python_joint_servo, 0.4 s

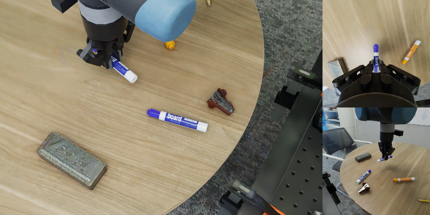R joints -187 -50 92 -132 -90 3, 677 52 85, 0 0 -100, -17 -98 0, 16. Camera 342 401 855, 23 -36 -90, -84 -54 0
arm.servo_j([-3.266, -0.874, 1.604, -2.301, -1.567, 0.051])
arm.gripper.move(0.016)

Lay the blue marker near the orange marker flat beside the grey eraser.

arm.servo_j([-3.110, -0.885, 1.650, -2.335, -1.572, 0.042])
arm.gripper.move(0.000)
